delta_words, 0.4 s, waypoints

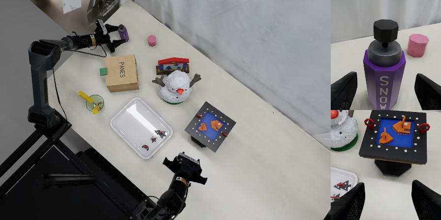R 92 1022 63, 32 71 63, 89 0 -45, 55. L -225 1214 689, 86 34 39, 41 1 -91, 70. Camera 1273, 0 97 24, 100 0 0

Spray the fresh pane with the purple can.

R right 0 open 1 L right 14 down 3 away 8 ccw 1 open 1
